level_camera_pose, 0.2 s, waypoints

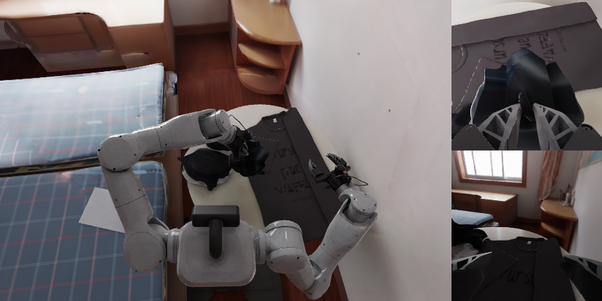R 389 948 442, -33 26 91, 94 -3 35, 79. L 79 932 474, 50 86 3, 4 1 -100, 13. Camera 1200, -1 89 46, 100 1 0
R597737360467526591594497535079 L520733368550586503504501400013

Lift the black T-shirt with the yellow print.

L520733368550587502504500400000
